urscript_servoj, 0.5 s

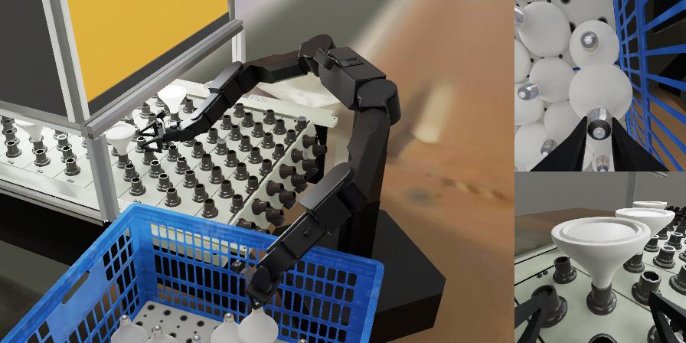R joints -59 38 83 -68 -88 -35 -20, 670 -322 97, 99 -11 -10, -11 -99 -1, 98. L joints 72 -48 -113 39 63 -48 -21, 502 460 -50, 17 -16 -97, -79 -62 -4, 23. Camera 880 1477 1156, -29 -77 -56, -94 35 0
servoj([-1.0332, 0.6645, 1.4562, -1.1845, -1.5312, -0.6041, -0.3498]) # right
rq_move(4) # right
servoj([1.2597, -0.8294, -1.9784, 0.6859, 1.1083, -0.8328, -0.3600]) # left
rq_move(196) # left

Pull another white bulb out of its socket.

rq_move(0) # right
servoj([1.2472, -0.7596, -1.9694, 0.5969, 1.1404, -0.8651, -0.3717]) # left
rq_move(223) # left
